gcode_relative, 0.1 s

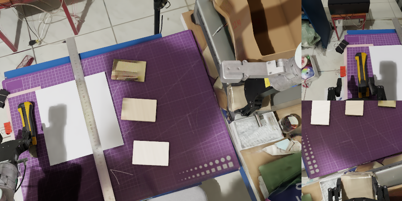R 373 -283 141, 8 40 -91, 98 -21 0, 65. L 424 308 89, 77 3 -64, 4 -100 -1, 58. Camera 164 -1 961, 29 -7 -95, -24 -97 0

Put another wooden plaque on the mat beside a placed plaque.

T1 G91 G1 X0.6 Y-0.3 Z2.2 A0.0 B0.0 C0.0 S53.1
T2 G91 G1 X0.0 Y0.0 Z0.0 A0.0 B0.0 C0.0 S59.2
